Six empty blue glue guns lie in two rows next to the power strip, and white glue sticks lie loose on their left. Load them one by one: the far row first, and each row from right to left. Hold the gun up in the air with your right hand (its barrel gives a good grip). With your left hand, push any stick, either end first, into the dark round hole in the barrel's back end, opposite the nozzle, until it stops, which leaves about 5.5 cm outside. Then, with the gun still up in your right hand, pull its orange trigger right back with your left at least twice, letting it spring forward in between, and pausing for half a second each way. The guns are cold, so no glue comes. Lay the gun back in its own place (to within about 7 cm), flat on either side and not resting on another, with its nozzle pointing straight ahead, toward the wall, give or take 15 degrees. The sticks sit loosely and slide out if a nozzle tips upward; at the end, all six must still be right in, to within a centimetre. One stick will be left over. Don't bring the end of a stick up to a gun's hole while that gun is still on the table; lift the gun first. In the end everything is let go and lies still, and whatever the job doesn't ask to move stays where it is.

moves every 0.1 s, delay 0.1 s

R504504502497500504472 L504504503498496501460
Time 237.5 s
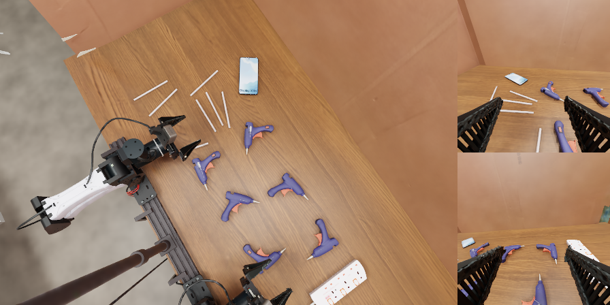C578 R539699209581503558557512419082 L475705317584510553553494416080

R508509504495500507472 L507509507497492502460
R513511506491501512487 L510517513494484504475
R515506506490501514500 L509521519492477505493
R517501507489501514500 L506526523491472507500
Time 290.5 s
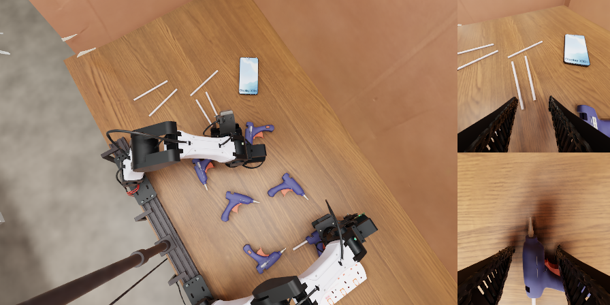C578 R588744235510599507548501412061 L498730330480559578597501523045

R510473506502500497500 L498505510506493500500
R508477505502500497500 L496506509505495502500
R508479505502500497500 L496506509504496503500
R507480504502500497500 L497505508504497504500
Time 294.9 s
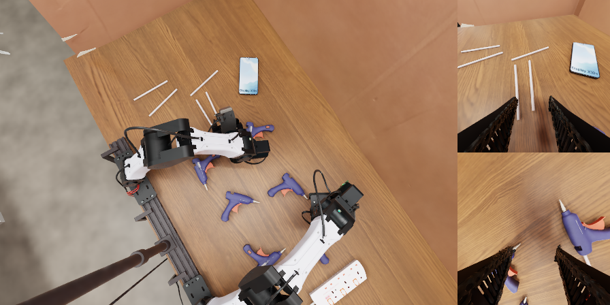C578 R577732254516599504494505400061 L497732334473554580595501532045

R488504519500533498500
R488507519499533498500
R487513519499533499500
R487519519498533500500
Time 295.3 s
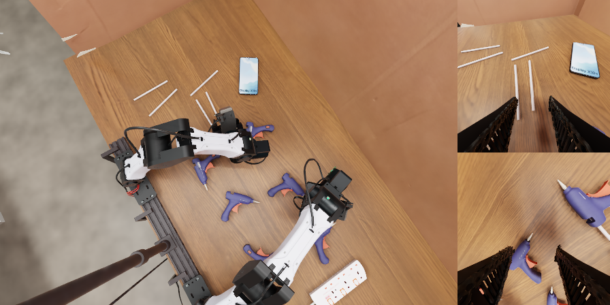C578 R572727262520598503466510406061 L497732334473554580595501532045

R486523518497533501500
R488523517497532501500
R493521512497525500500
R495520510497523499500
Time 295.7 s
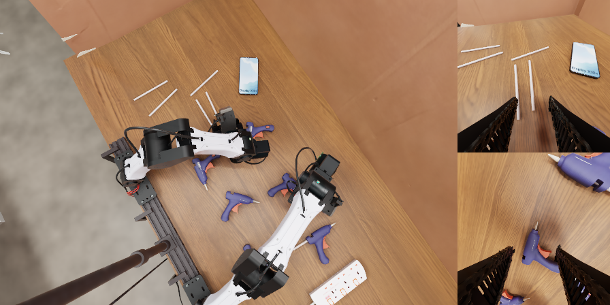C578 R566727269518598499442510419061 L497732334473554579595501532045

R495520508497520499500
R494521508496518499500
R494522506496515500500
R496522505496513500500
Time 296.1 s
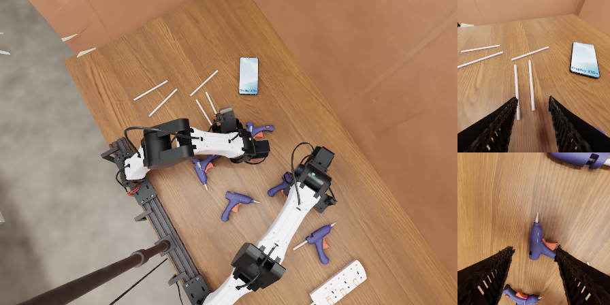C578 R564727272519598497430511430061 L497732334473554579595501532045

R496522504495512500500
R496522505495511500500
R495523506495510500500
R497523504495508500500
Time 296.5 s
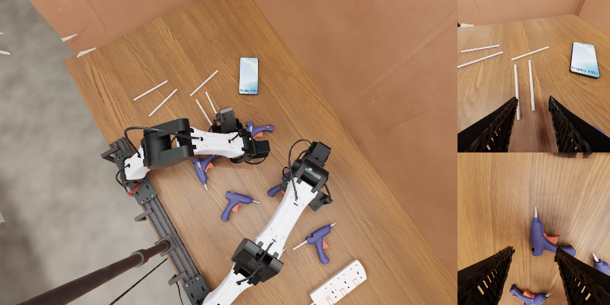C578 R563726274518598496424511437061 L497732334473554579595501532045

R499523501495506500500
R501523498495504500500
R501523497494503501500
R500523497494502501500
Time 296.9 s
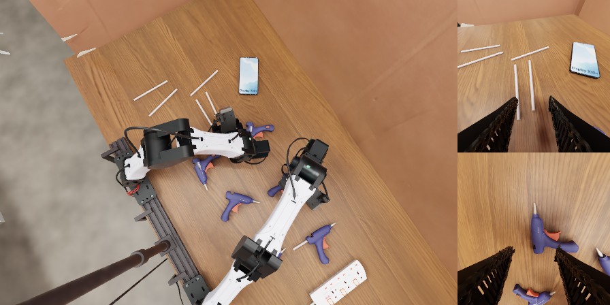C578 R562727275518598496421512440061 L497732334473554579595501532045

R501523497494502501500
R500520497495501501500
R500513498497501500500
R500503500
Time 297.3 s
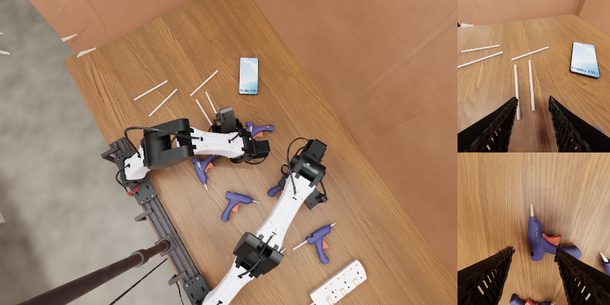C578 R562732274517598491420508440061 L497732334473554579595501532045

hold
hold
hold
hold
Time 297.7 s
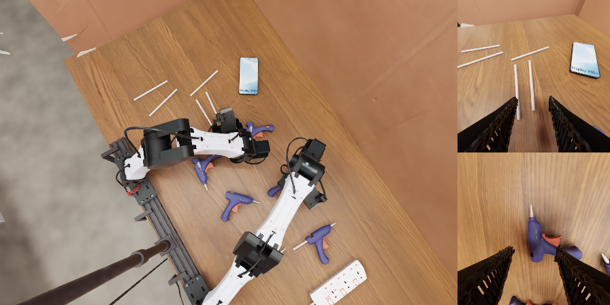C578 R562732274518598491420509441061 L497732334473554579595501532045

R504507494498499502500 L497507506500500498500
R508513489496499503500 L494514513501501496500
R512523484495499504500 L488520517501501496500
R514529482494498504500 L482519517500502500500
R513529483495498504500 L486514510500503504500
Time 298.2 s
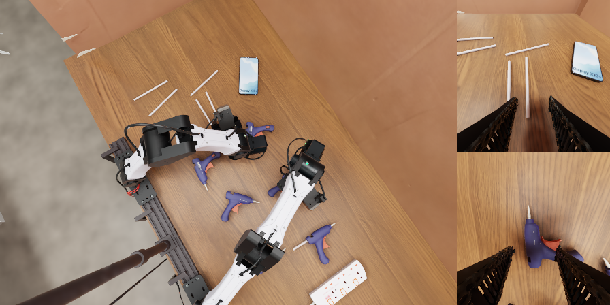C578 R564738272515598487420504440061 L496740340476556579594492534045

R508530486494498505500 L490511504499503507500
R503525490495498504500 L494510499499503507500
R502519494497499503500 L495514499499502507500
R503510496 L495514499500502506500
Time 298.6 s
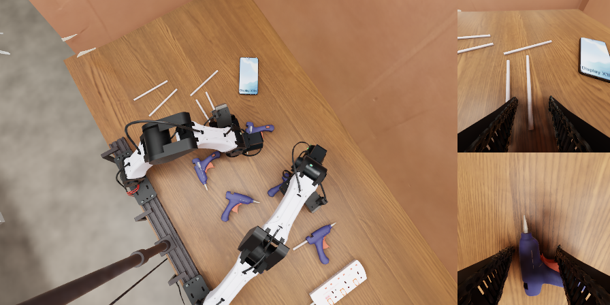C578 R565745270512598483421499439061 L494744340475556579595497532045

R503508496 L497511499500502505500
R503509496 L498506500500501503500
R502511494 L498506500500501503500
R501512493498499502500 L499507499500501503500
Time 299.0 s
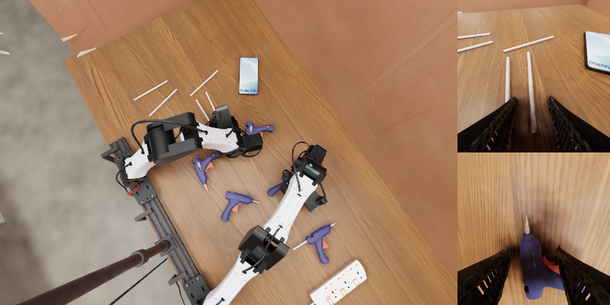C578 R565745271513598484421501439061 L494745340474555579595499532045

R501512493498499502500 L499508499500501503500
R501509493498499502500 L498508499
R501508494498499502500 L498507498
R501508494498499502500 L497507497
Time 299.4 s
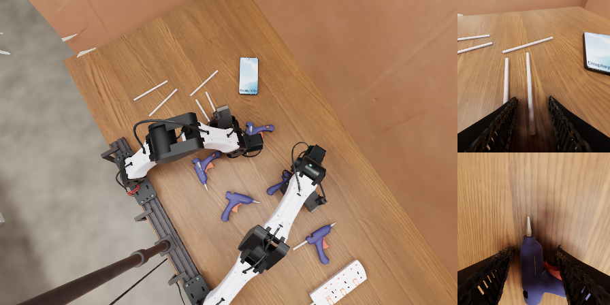C578 R565746271513598484421500439061 L494745341474554580595499532045

R501508494 L497507497
R501508494 L497507497
R501508494 L497507497
R501508494498499502460 L497507497498501502460
R501508494498500502460 L498507497497501502460
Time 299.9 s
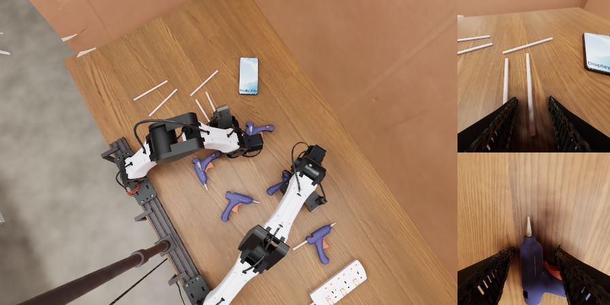C578 R566746271514598484421502439040 L495745341474553581595498532021

R499507493498500503460 L496507496497501502479
R498507494498500503470 L496506496497500502495
R498507494498500503470 L495506496497500502495
R498507493498501503470 L496506497497500501495
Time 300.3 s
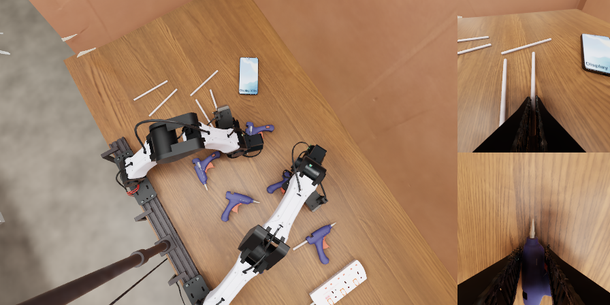C578 R566746271515598484422502438031 L495745341474552581595499531006

R498499494 L496498497497500501495
R498492494499501502490 L496490497497500501495
R500477496501501501490 L497475497
R502462499504501499490 L499460498
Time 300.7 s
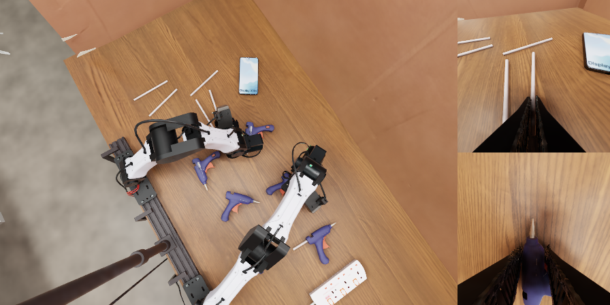C578 R565746269512597480421497438031 L493745340471553580595505531006

R504464504506501497490 L506461500501500495495
R505470508507501497490 L513464505505500491495
R505473507507501497490 L515468508507500491495
R505473508507500497490 L514468509508500491495
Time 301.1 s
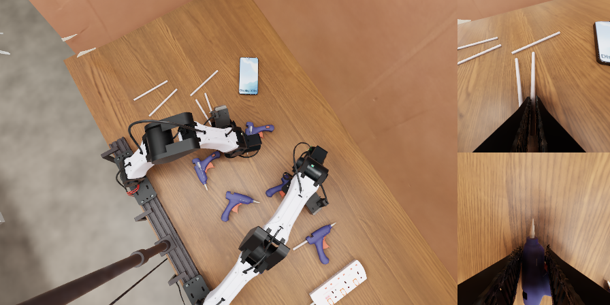C578 R565743268511597480421496438031 L490744338469558575594511531006

R505475507506500497490 L515467509508500491495
R505476507507501497490 L515467510509500491495
R504478506506501497490 L515470509509500492495
R503481505505501498490 L510477508507500494495
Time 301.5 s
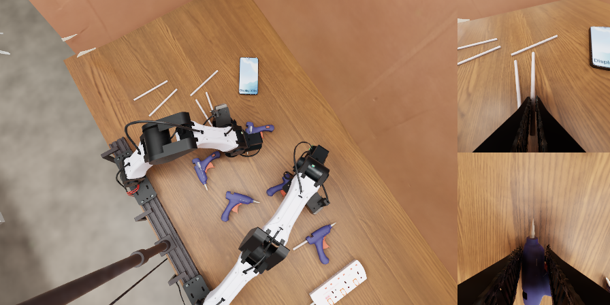C578 R565741268512598482421498438031 L493739339472558577595505531006

R502484504504500498490 L504488505505500498495
R501489503 L501495503
R500495501 L500498501
hold
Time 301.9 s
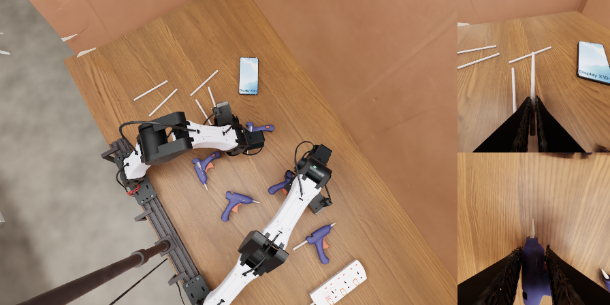C578 R566735270515598486421503439031 L494735340473555579595501531006

R498506497
R498508497
R499506498
R499504499
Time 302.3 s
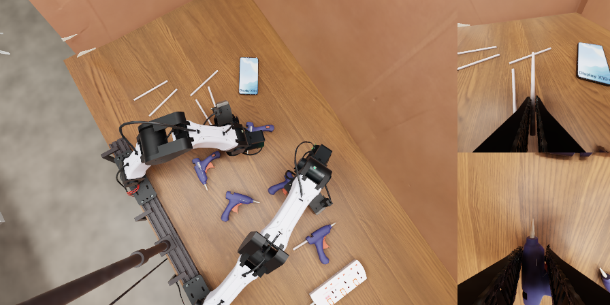C578 R566736269514598486421502439031 L494735340473554579595501531006

R500503499
hold
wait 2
R500492500503498499490 L500492496500505500495
R499484500506496498490 L500482491500509500495
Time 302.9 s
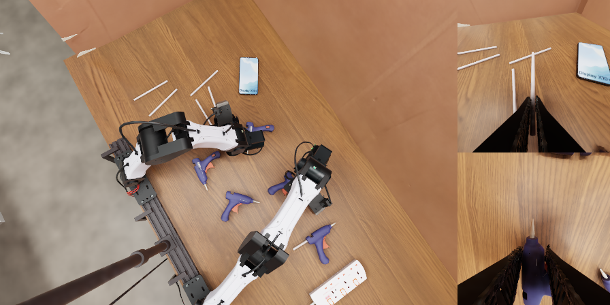C578 R566737270514598486421502438031 L494735340473555579595501531006

R495474498511492497490 L497476483499516501495
R493464497516490495490 L496477475499522503495
R489461495519487495490 L493482471499526506495
R486464494519486496490 L491486470499528509495
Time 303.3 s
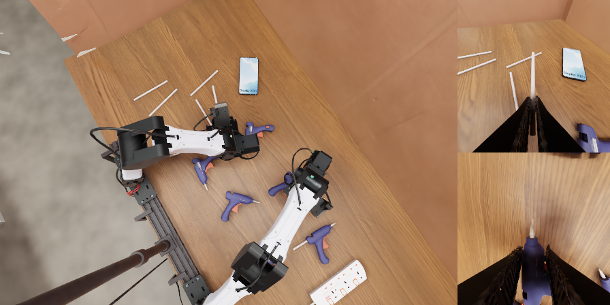C578 R565729269521598504427519434031 L495725334493555584599493513006

R484471493518485497490 L491487469499528510495
R483475494517484497490 L492489468499529511495
R482476494518484497490 L493490468499529510495
R482475495518483497490 L494492468500530510495
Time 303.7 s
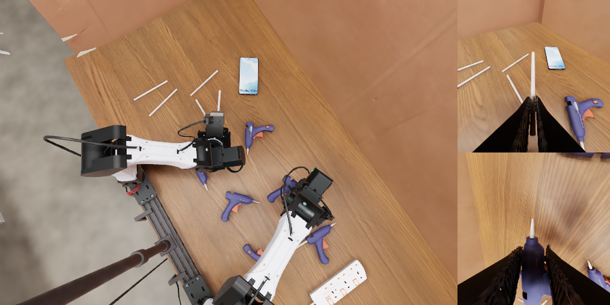C578 R562719266526591531440540431031 L494715324519553583598493482006

R482474496519483497490 L495492467500530510495
R482474498520483496490 L495493467500530510495
R480475498520483496490 L496494467500530509495
R479475498519483497490 L497495466500530508495
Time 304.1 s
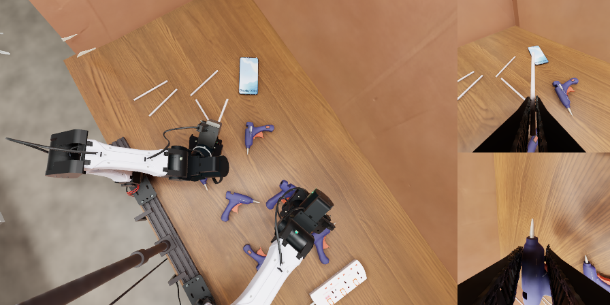C578 R559711264527582551451557434031 L493709316538553576591495458006

R479475498519482497490 L498495465501531508495
R480475499520482496490 L498496464501531508495
R481478500517484497490 L498497464501531509495
R481481501514486499490 L497498464501531509495
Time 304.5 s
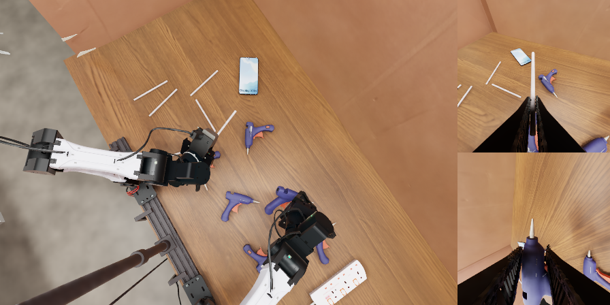C578 R556702262524568570464573442031 L492701306558552563575495434006

R485488502509489500490 L498498463501531509495
R488494503506492501490 L499497462501532508495
R492498503503495501490 L501496461501532507495
R494499503502496501490 L502491459501533505495
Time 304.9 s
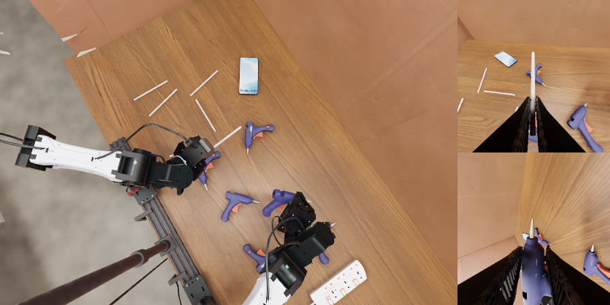C578 R553700262519563576468577445031 L490696295572554543552499414006

R495499502502497500490 L503487458501533504495
R496499502502497500490 L503482457500533502495
R497499501 L505481456500533502495
R498499501 L505483456500533502495
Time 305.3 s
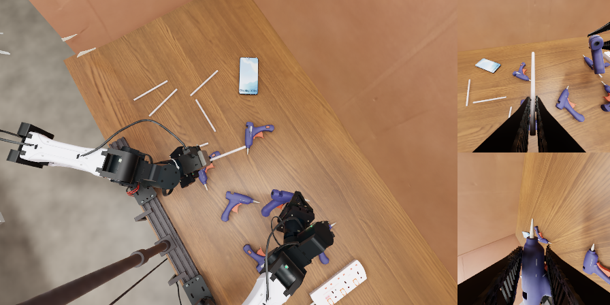C578 R552700263517562577469577445031 L490691287580555524529500404006

L505488465500526501495
L507494467500524501495
L508496469500522502495
L510495469500521501495
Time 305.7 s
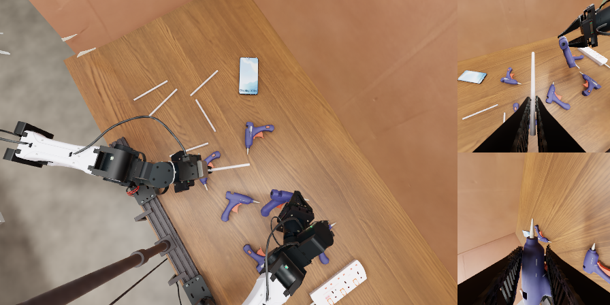C578 R552699263517561577469578445031 L491687279583555508509501400006

L510495473499518501495
L510498477499515501495
L511498480499513500495
L511499482499512500495
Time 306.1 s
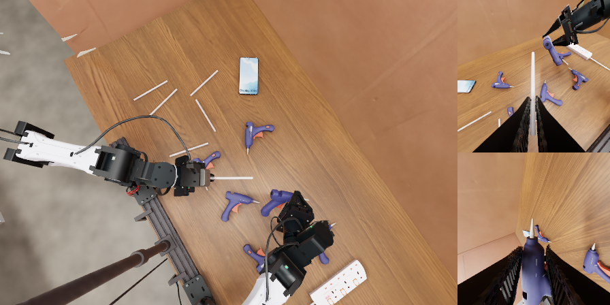C578 R552699263517561577469578445031 L493687274583556498497501400006

L510500483499511500495
L510499484499510500495
L511499485499510500495
L509498488499508500495
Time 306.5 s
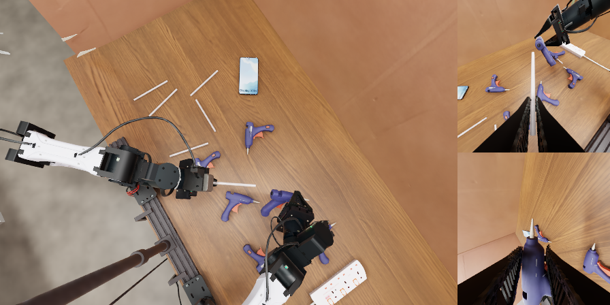C578 R552699263517561577469578445031 L495687271582556492490500400006

L507498490499506499495
L505497492499505499495
L505497493499505499495
L504498493499505499495
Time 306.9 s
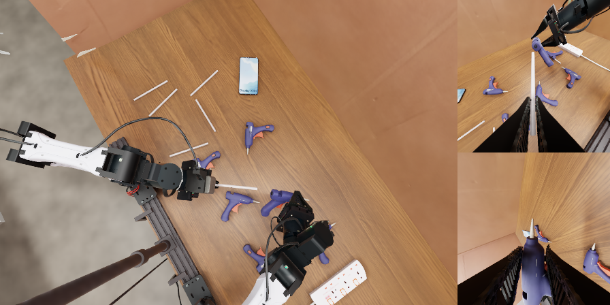C578 R552699263517561577469578445031 L496687271582556491489501401006

L504498494499504499495
L503499495499503500495
L503500497
L502499498
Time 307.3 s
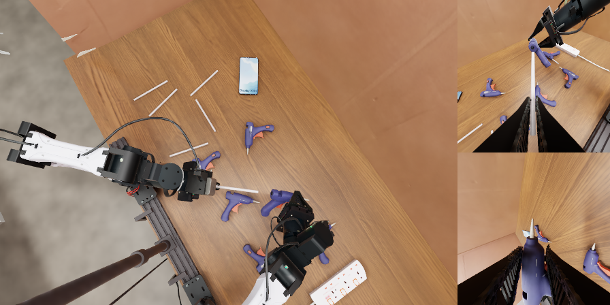C578 R552699263517561577469578445031 L497687269582556487485500401006

hold
hold
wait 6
L507498502500500501495
L513496503501501501495
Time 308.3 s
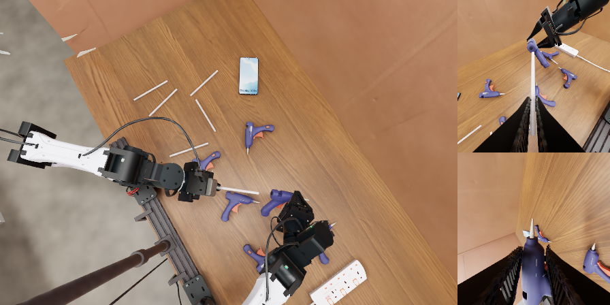C578 R552699263517561577469578445031 L498686269582556488485499401006

L515497502501502502495
L509500499501503502495
L507500498500503502495
L506498499
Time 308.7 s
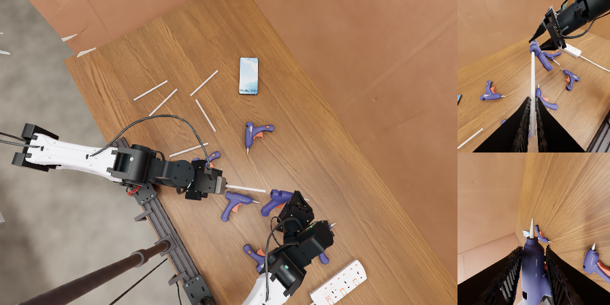C578 R552699263517561577469578445031 L502686270580558487485500401006

L508498499
L507500499500502502495
L508500499500502502495
L507499500500502502495
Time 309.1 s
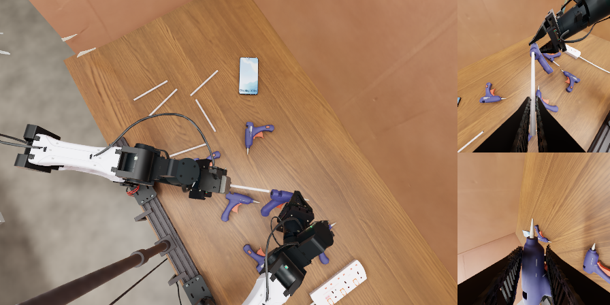C578 R552699263517561577469578445031 L505685270580558487484500401006

L504501499
L501502499
L499503499
L499503499
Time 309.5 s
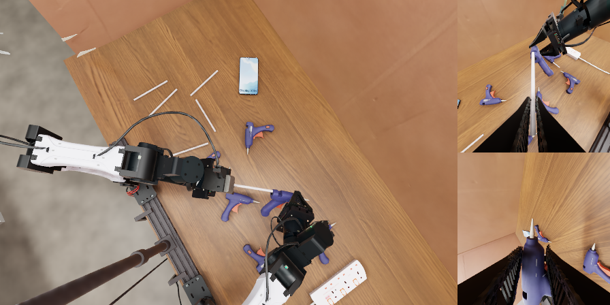C578 R552699263517561577469578445031 L506684270580558486483499401006

L499504499
L499504499
L498504499
L499503499
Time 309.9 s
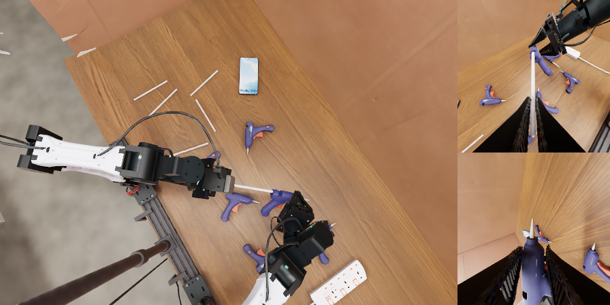C578 R552699263517561577469578445031 L506684270579559486483499402006

L499502500
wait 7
L500503500501501501495
L501505500
L502507499502501502495
L503510499502501503495
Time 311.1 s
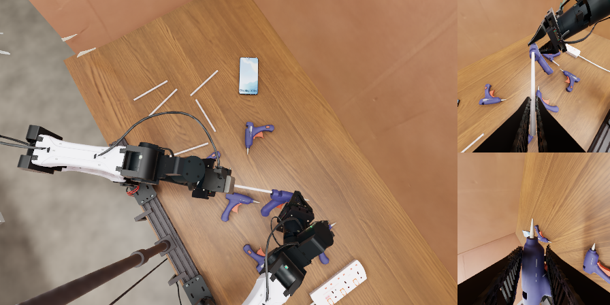C578 R552699263517561577469578445031 L506686270578561485482500402006

L504511499501501503495
L503511499501500503495
L503510499501500503495
L503510499501500503495
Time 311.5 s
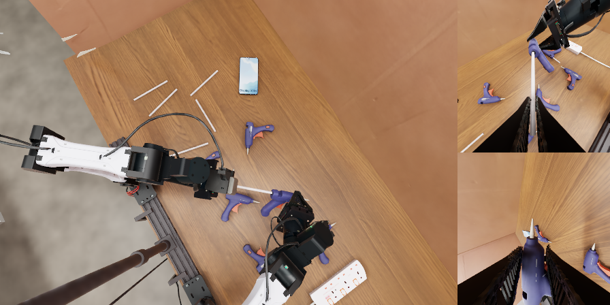C578 R552700263517561577469578445031 L507688270576563485481500402006

L503509500
R499498502 L502507500
R498497502 L503499500502500507495
R498497502 L506491499503500512495
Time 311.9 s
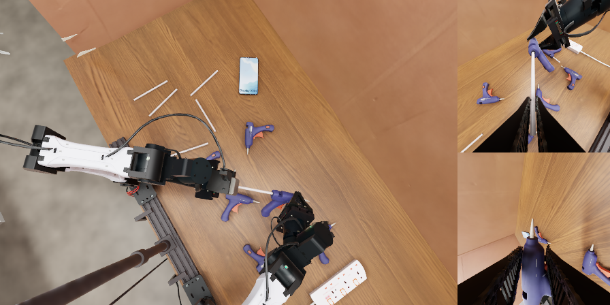C578 R552700262518562576469577445031 L508688270575565485481500402006

R498497502 L510486498503499514495
R499497502 L512485498503499513495
R499497502 L510491498502499507495
R500497501 L508495499
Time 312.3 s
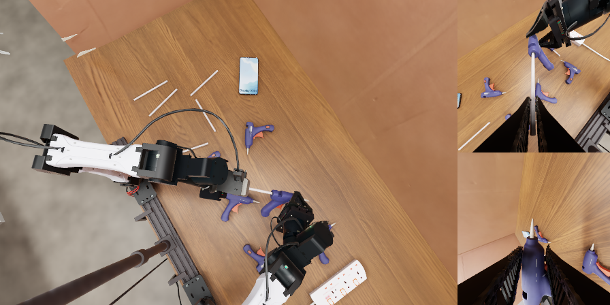C578 R552700263516561577469577445031 L511684270563577487481499402006

R501498501 L504498499
R502498500 L503498499
R502498500 L502498499
R502498500 L502498500
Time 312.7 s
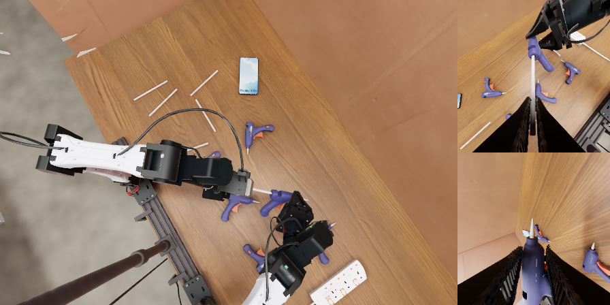C578 R551700263516561577469578445031 L511684269563577487481499402006

R502498500 L502498500
R502499500 L502498499
R502498500 L502498500
R502499500 L501498500
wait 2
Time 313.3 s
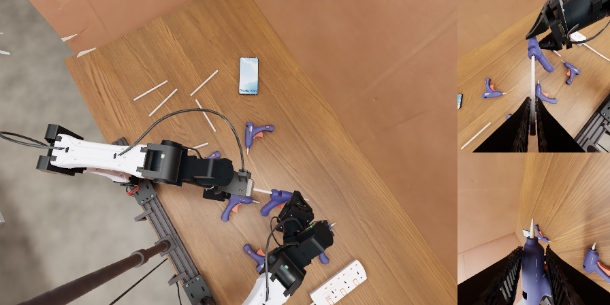C578 R552699263516561578469578445031 L511683269563577488481500402006

hold
hold
hold
L502501502500500500508
L503502503
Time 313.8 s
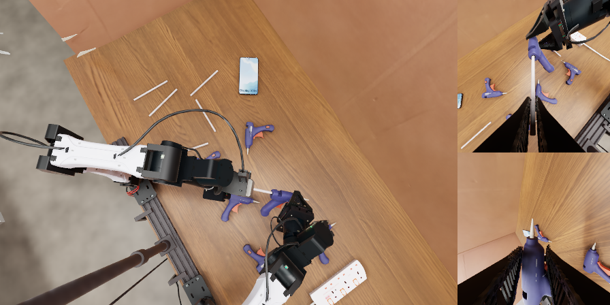C578 R552699263516561578469578445031 L512683269563577488481500402006

L505503502
L507503500
L511504499
L514504499
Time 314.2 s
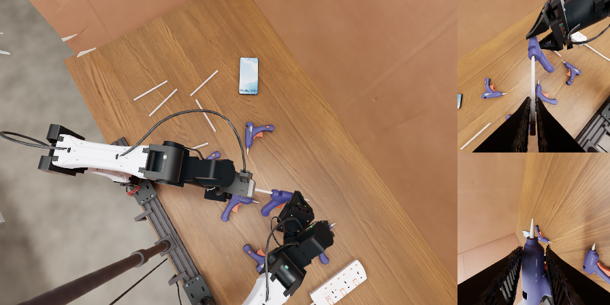C578 R552699263517561577469578445031 L513684269563577488481500402006

L518506498
L522507497
L525508496
L525508496
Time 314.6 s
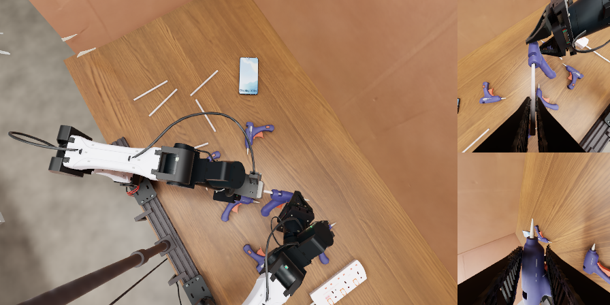C578 R552699263517561577469578445031 L521686268563577488481500402006

L520506498
L517506498
L515505498
L514505498
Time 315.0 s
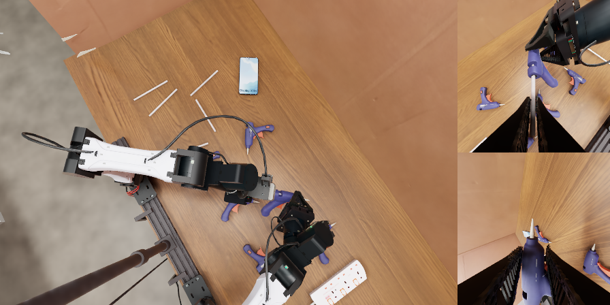C578 R552699263517561577469578445031 L526688267563577487481499402006

L512504499
L508503499
L508503500
L509504499
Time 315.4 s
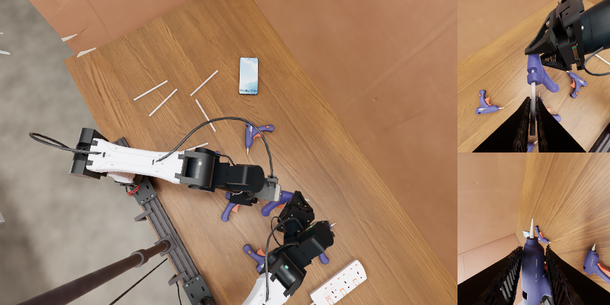C578 R552699263517561577469578445031 L529689267563577488481500402006

L511504499
L510504499
L507503500
L504502500
